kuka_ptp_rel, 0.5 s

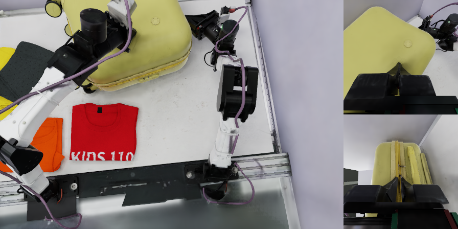R joints -11 135 81 49 -44 87, 585 -267 123, 83 56 -6, -5 -3 -100, 8. L joints -40 120 116 -22 0 0, 469 -77 254, 70 -57 -43, -63 -77 0, 0. Camera 66 -159 885, 20 -2 -98, -10 -100 0

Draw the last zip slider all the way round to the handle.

R: PTP_REL {A1 -4.83, A2 -1.37, A3 -1.73, A4 -2.57, A5 -14.10, A6 -3.21}
R: GRIP(8.0)
L: PTP_REL {A1 10.36, A2 -4.67, A3 -8.12, A4 8.02, A5 14.12, A6 -11.82}
